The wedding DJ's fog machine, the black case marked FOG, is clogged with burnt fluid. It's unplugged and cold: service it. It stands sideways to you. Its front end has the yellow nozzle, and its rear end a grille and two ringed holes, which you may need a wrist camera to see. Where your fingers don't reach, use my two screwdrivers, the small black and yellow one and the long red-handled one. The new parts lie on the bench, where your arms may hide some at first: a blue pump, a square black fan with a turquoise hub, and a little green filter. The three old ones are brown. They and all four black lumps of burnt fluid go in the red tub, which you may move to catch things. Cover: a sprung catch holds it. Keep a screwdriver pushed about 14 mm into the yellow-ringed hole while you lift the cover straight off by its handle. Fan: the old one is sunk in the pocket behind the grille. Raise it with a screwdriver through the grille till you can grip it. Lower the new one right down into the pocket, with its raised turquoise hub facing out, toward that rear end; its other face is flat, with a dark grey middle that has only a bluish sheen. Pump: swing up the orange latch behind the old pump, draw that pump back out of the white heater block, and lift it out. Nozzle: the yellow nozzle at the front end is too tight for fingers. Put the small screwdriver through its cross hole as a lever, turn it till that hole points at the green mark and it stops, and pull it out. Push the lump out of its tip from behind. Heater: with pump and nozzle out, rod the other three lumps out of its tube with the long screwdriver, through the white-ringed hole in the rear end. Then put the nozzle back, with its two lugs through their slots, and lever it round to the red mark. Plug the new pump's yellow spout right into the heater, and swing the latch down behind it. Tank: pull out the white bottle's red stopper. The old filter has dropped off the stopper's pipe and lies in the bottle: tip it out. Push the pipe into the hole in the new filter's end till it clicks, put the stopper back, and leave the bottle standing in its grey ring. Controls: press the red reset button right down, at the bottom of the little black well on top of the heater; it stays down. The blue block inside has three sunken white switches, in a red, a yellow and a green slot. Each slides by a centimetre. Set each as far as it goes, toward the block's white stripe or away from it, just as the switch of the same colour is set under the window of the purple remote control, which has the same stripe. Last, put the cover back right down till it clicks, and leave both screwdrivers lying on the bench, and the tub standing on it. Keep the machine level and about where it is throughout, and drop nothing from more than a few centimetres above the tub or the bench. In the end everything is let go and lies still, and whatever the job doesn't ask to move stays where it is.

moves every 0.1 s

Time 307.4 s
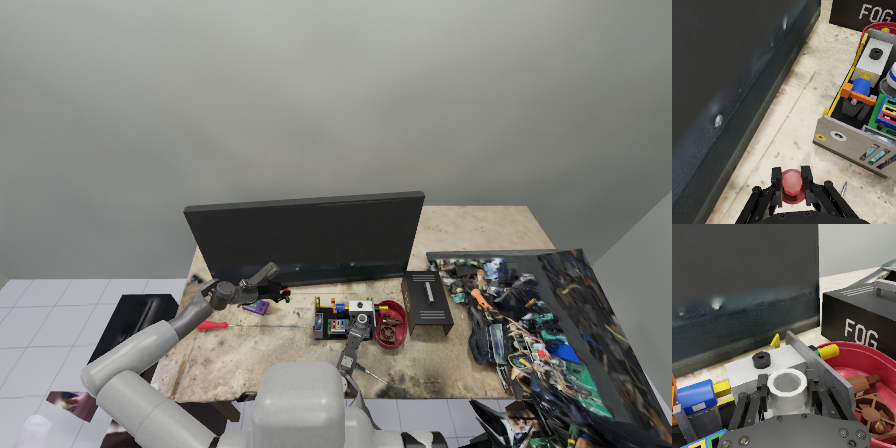C545 R531759388538503593593501462036e560764267 L462746411569558544554500416018e375684316

R502516499
R500509500
R500507500e491500492
R500507500e490500491
R501510499
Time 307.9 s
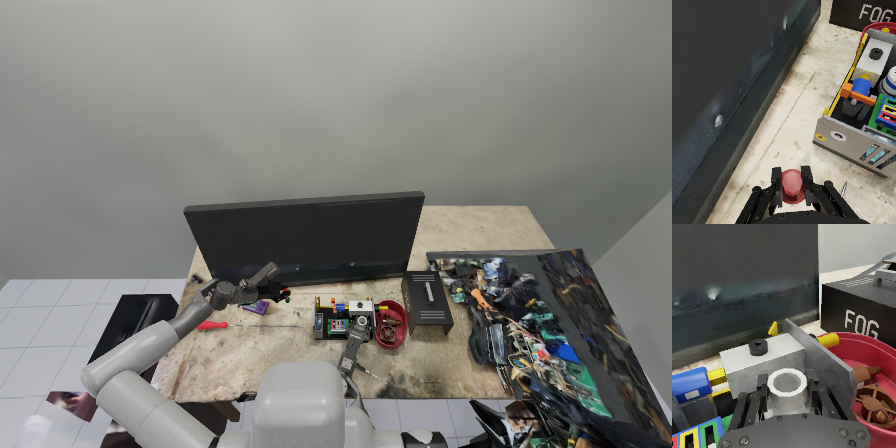C545 R531763388538504593593501462036e557764265 L462746411569558544554500416018e375684316

R500509499
R500508500
R500508500
R500505500
R500502500
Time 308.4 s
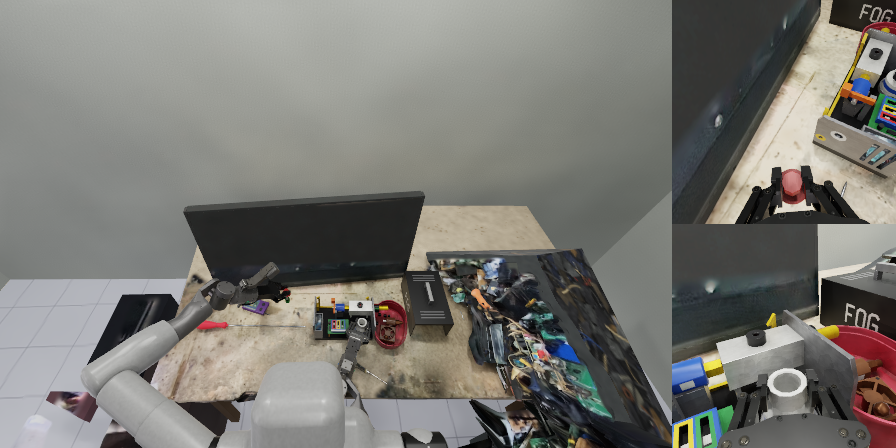C545 R531765388538504592593501462036e557764265 L462746411569558544554500416018e375684316

hold
hold
R499501500500500500514
R499501500500500500507
R499500500500500500505
hold
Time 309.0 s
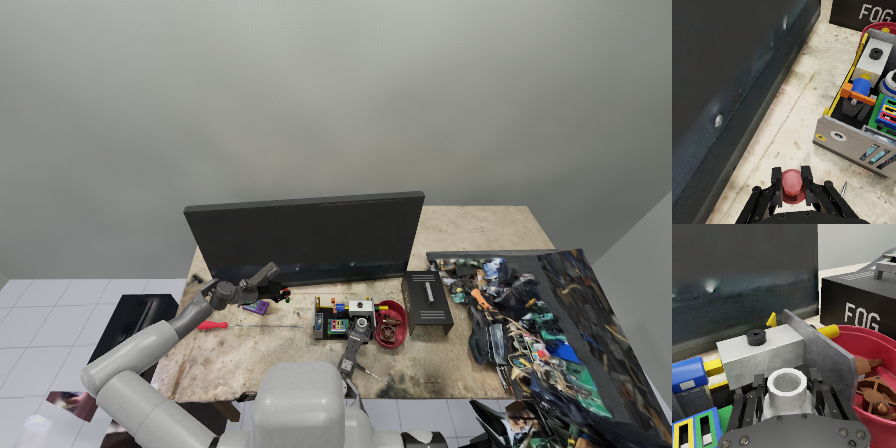C545 R531765388538504592592501462043e557764265 L462746411569558544554500416018e375684316

R499491500
R500482500
R500474500
R500472500
R505469502499500500495
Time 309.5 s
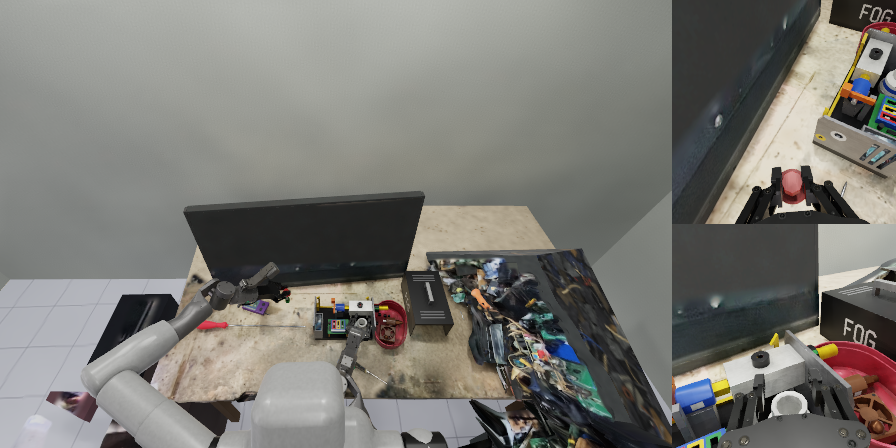C545 R531756388538505592593500462041e557764265 L462746411569558544554500416018e375684316

R510468503497500500495
R521474508494499500500e501500503
R529481511491499499500
R535484512490499499500
R522488508495500500500
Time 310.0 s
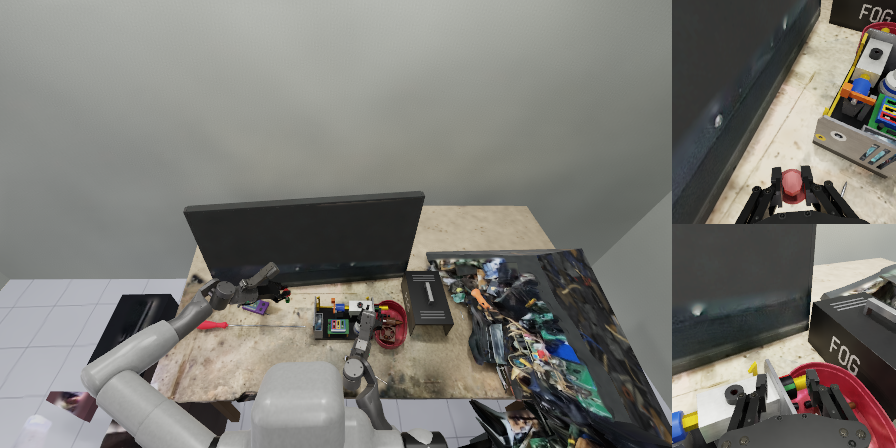C545 R542747393536518592593493465038e558764268 L462746411569558544554500416018e375684316

R523487507495500499500
R528490510490498499500e508501518
R536482512490499499500e509501526
R525485509495500499500
R524487509495499500500
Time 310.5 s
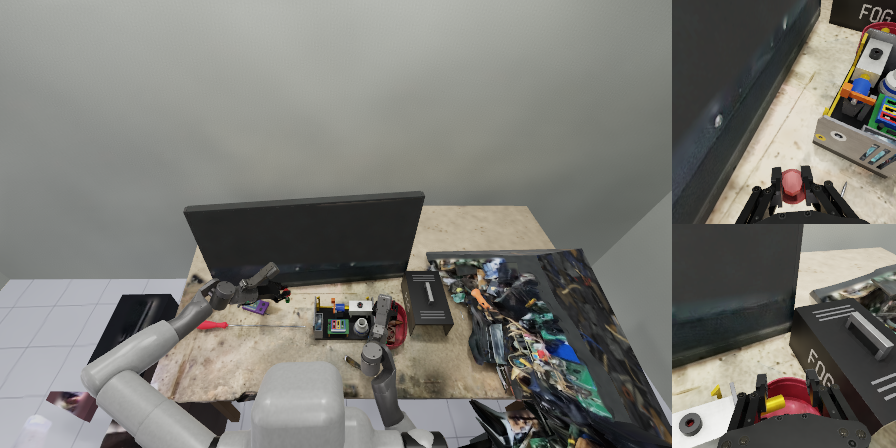C545 R554744397533532589594486469038e561765276 L462746411569558544554500416018e375684316

R529493510491497500500
R538486511492498500500
R525489507496500500500
R525492507496499502500e541487519
R529499509492495503500e570475519
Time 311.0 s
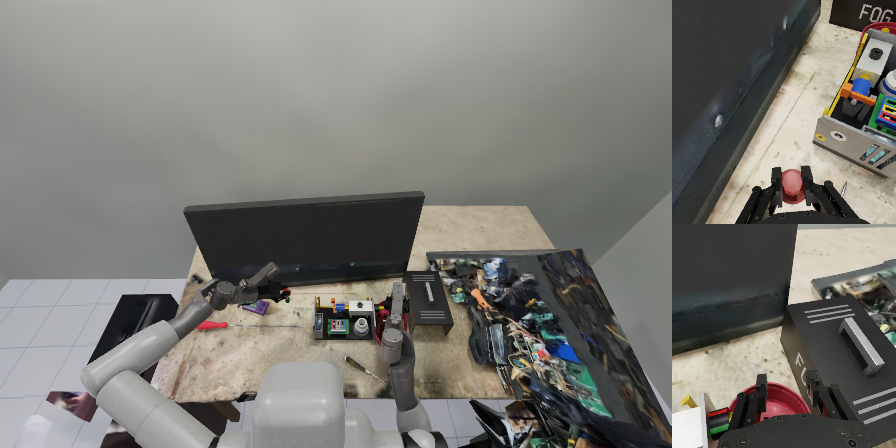C545 R565742401526544586596486477038e568762285 L462746411569558544554500416018e375684316

R546495511490496501500e580464519
R536493507494498500500e556471512
R536495507496498501500e544473501
R533503507494494505500
R540504507494495505500
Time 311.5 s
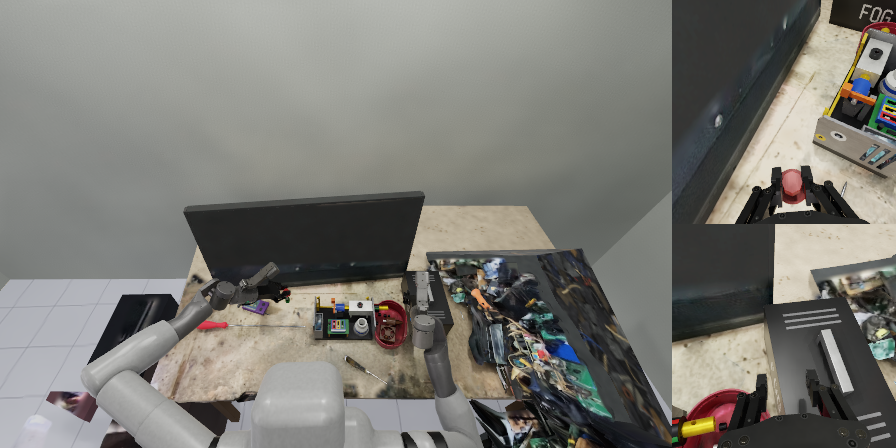C545 R581742405515555582599491488038e594748288 L462746411569558544554500416018e375684316

R529503504496498503500e534470491
R523504502496498502500e533467490
R521506502496496502500
R521505503496497503500
R518504502497498502500e520472493
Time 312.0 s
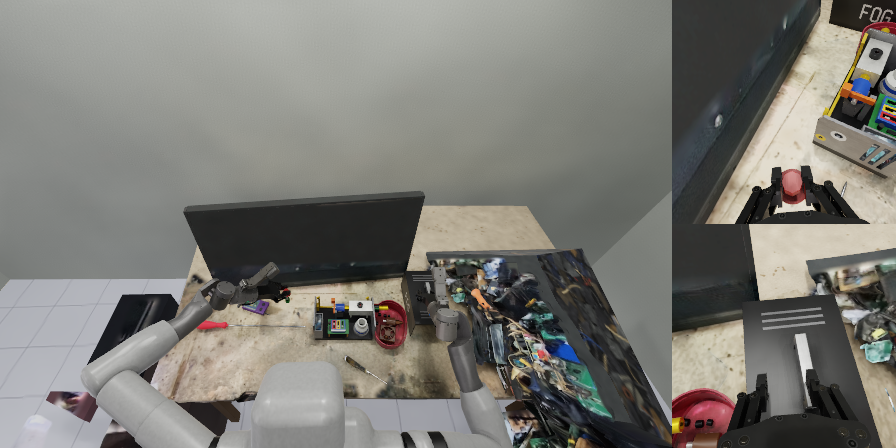C545 R590744407507561579600496494038e606736285 L462746411569558544554500416018e375684316

R513502502498498502500e521469492
R512504500
R509505500498499501500
R508503501e513475495
R509501501498499501500e515470495
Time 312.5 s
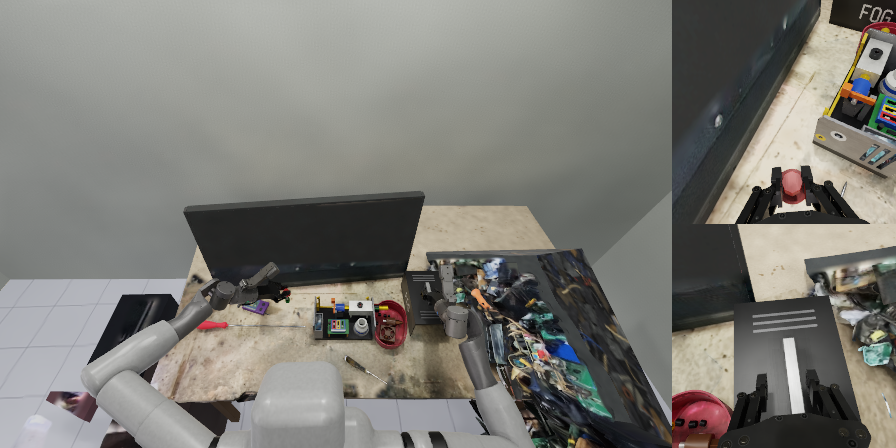C545 R595745408502563578600499497038e614724282 L462746411569558544554500416018e375684316

R509504499497498500500
R507504500
R504502500e505488498
Re504489498
hold
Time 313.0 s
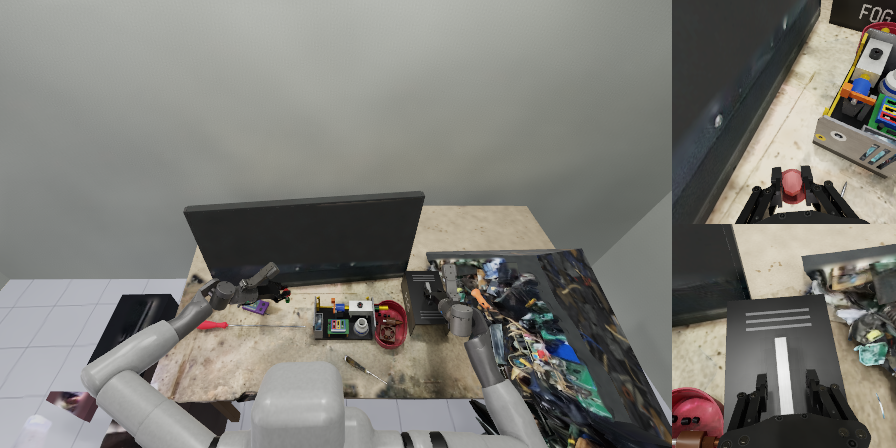C545 R597745408501564577600500499038e617717281 L462746411569558544554500416018e376684316

hold
hold
hold
L509496501e503498504
L532487504501501499490e511494515
L563476503503503498490e523489528
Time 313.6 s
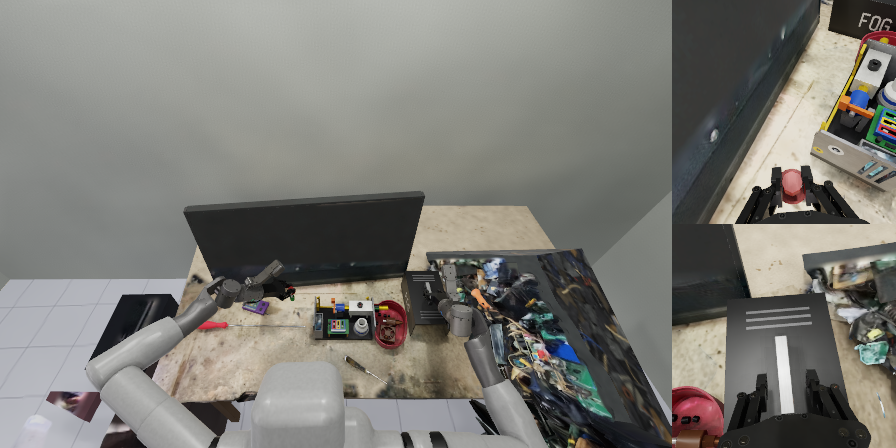C545 R597746408501564577600500499038e617717281 L467744412569557544554500416018e377683319

L590470495503505498490e534486537
L606471481501506499490e544484541
L611475466500507500490e551484539
L604483453499508501490e553486534
L589490448499508502490e550488526
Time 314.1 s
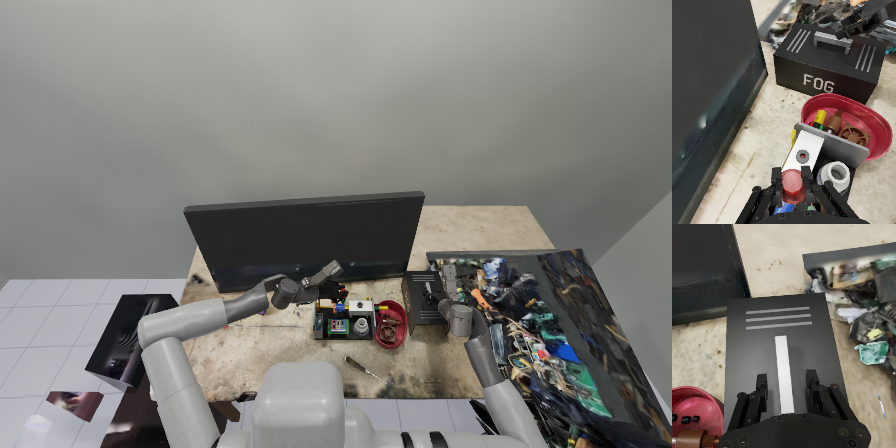C545 R597746408501564577600500499038e617717281 L516731401573556539547500412018e399676337

L566496453499507503490e541491518
L540498468499504502490e526495510
L516498486e510498504
L503499497
hold
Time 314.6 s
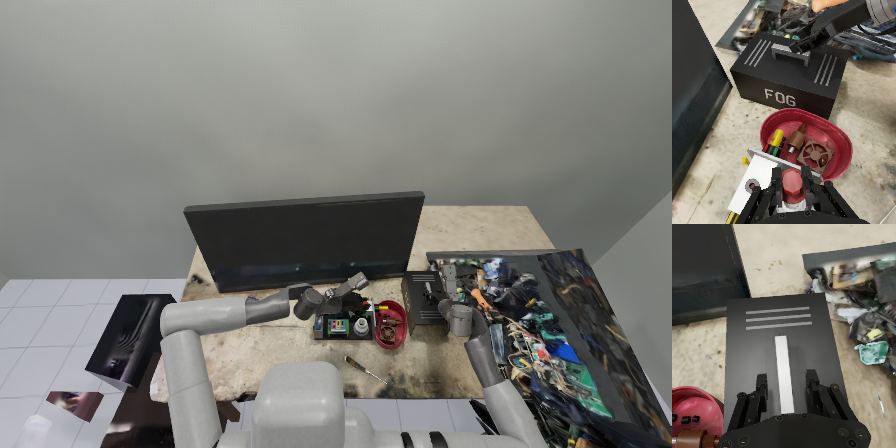C545 R597746408501564577600500499038e617717281 L534730388574558534542500409018e411673342

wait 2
L499505500
L499510500
L499515500
Re504487499 L499516500
Re505485499 L499516500
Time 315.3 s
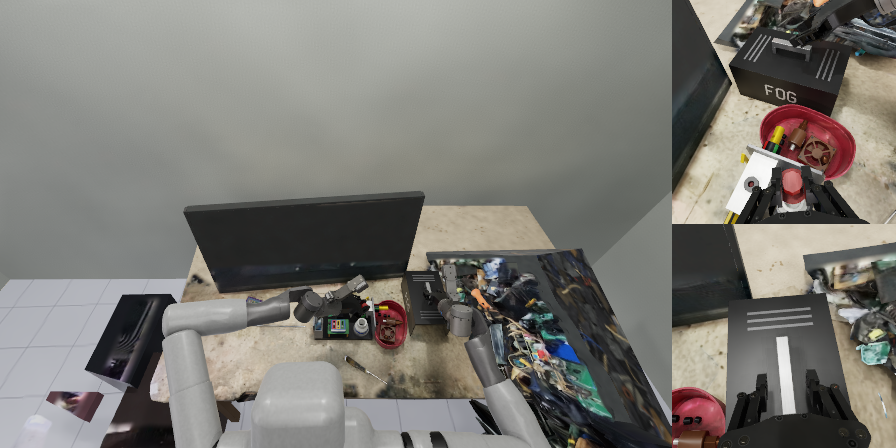C545 R597745408501564577600500499038e617715281 L534735388574558534542500409018e411675343

L500516499
L500516499
L500515499
L499515499
Re503489499 L499516500
